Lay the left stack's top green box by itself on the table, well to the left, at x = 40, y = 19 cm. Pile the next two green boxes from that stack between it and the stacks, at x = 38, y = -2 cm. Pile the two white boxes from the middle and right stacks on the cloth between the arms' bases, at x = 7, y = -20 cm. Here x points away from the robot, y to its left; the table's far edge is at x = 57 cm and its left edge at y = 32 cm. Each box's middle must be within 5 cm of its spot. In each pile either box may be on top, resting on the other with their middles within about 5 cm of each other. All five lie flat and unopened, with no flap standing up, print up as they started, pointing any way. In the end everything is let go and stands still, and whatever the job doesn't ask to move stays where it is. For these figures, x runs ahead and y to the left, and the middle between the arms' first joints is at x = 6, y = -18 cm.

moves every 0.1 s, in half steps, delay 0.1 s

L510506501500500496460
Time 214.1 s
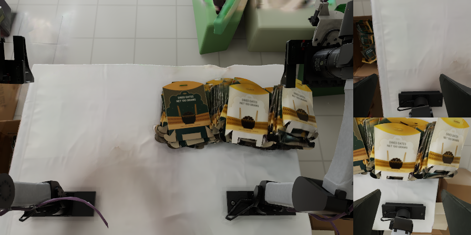C570 R580650331497587549600501503087 L405649331501587550600499498087

L520512503497502492460
L545526507497504480460
L567536511496506470474
L561528506496506472483
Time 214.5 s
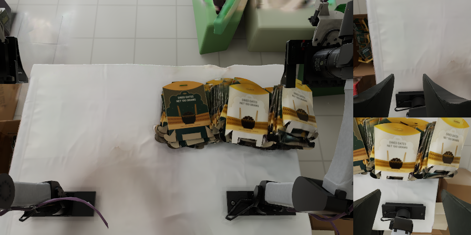C570 R580650331497587549600501503087 L409654332507588547600494497027

L568524503498504468500
L577526507500504466500
L582530504497506462500
L586528502497506460500
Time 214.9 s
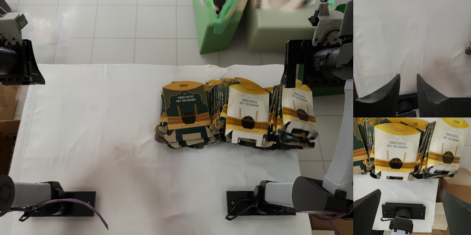C570 R580650331497587549600501503087 L418661334521587544598479496023

L590526502497506458500
L588524498497506460500
L588524498495506458500
L590524498495506458500
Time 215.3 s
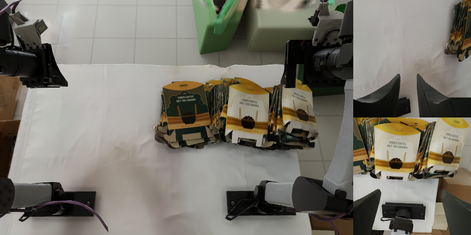C570 R580650331497587549600501503087 L428667337535584541593464494023

L586520496495506460500
L588522494493508458500
L590522496493508456500
L586522494493508458500
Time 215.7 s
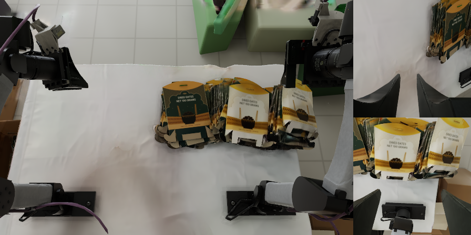C570 R580650331497587549600501503087 L442675339553575539584446492023

L586526492489508459500
L588528494487508457500
L584530492485508459500
L584536490481508459500
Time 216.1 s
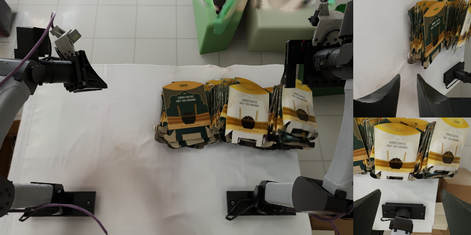C570 R580650331497587549600501503087 L454680341568564537571431489023

L586538492481508459500
L580536490479508459500
L579538486477510461500
L579540486477510461500
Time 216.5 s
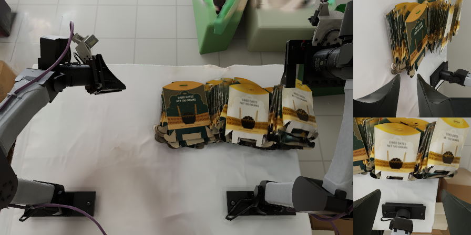C570 R580650331497587549600501503087 L466687344580550534557419488023

L577540487478510465500
L567542483474508472500
L557540484476506478500
L547534487481506483500
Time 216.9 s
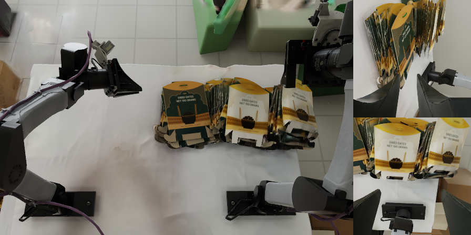C570 R580650331497587549600501503087 L477694345588538529543410489023

L539530487483506487500
L533526490485504489500
L523518488489504493500
L519518487490504495500
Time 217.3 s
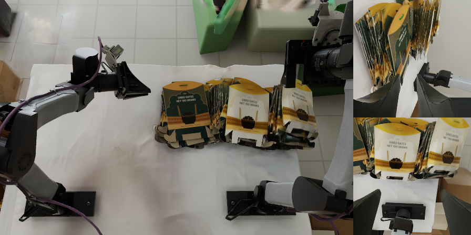C570 R580650331497587549600501503087 L482697345590535527538408492023

L515516489494504496500
L517518491494504498500
L517520491494504498500
L518520493
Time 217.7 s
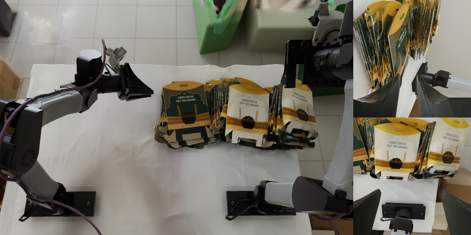C570 R580650331497587549600501503087 L484699345590534526537407493023

L516518495
L512516495
L508512495
L506508498
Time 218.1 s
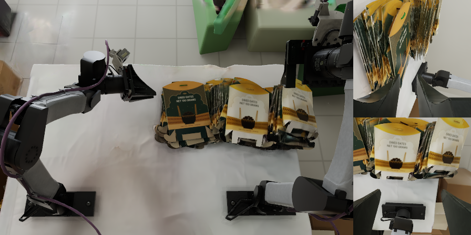C570 R580650331497587549600501503087 L486700345591534525536407494023

L506508498
L506508498
L506508498
L504506498
hold
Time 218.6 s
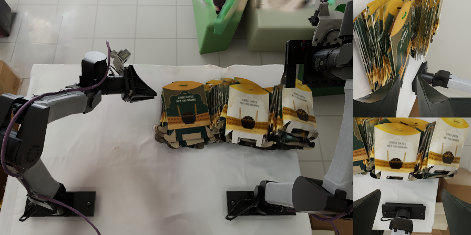C570 R580650331497587549600501503087 L487701344591534524536407495023

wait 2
L499508512502496496500
L496516524504492494500
L493520517500492496500
L491524515496490496500
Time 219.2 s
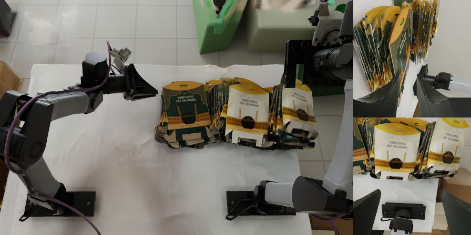C570 R580650331497587549600501503087 L487703347591530527534406492023

L493518519500490494500
L494518523498490494500
L491520519496490496500
L491514513496492498500
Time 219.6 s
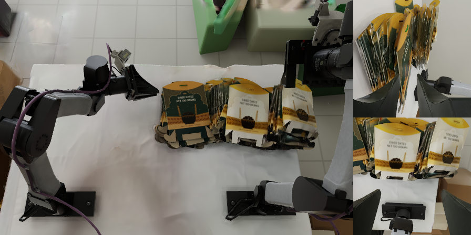C570 R580650331497587549600501503087 L488705349591527530531405491023

L493512513496494500500
L497512512498494500500
L499512514
L501510516
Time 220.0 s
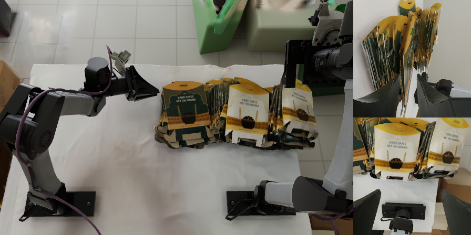C570 R580650331497587549600501503087 L488707350591527532531405492023

L499506514
L499500514
L499492514
L499490514
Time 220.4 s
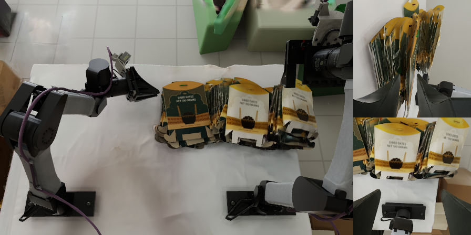C570 R580650331497587549600501503087 L488709350590528533531405494023

L499490512
L497490512
L499490512
L501490510
L501492508
L500496504
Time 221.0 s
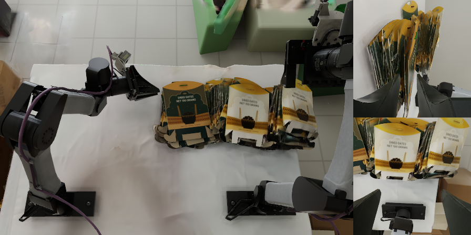C570 R580650331497587549600501503087 L488708352590527533531405493023

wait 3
L504500502
L510502503
L510502505
L514506505
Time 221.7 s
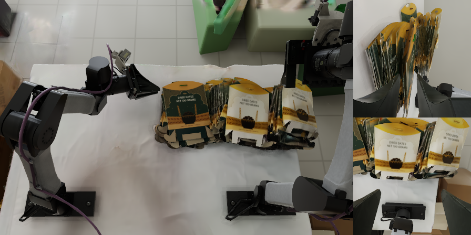C570 R580650331497587549600501503087 L489708353590526534531405493023

L518506503
L518506499
L518506501
L518506501
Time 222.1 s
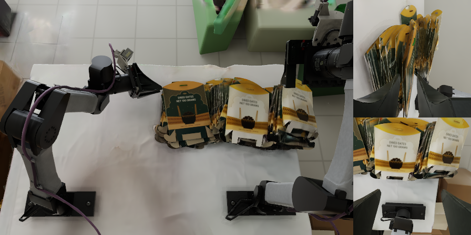C570 R580650331497587549600501503087 L491708354590527534531405493023

L518506501
L518506501
L518504503
L518504501
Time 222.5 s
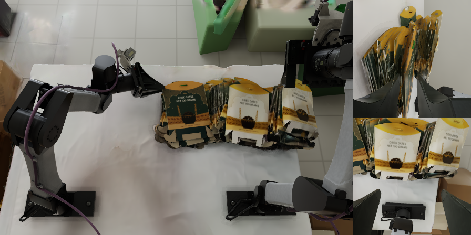C570 R580650331497587549600501503087 L493708354590526534531405493023

L512504499
L508506497
L506506498
L506506496
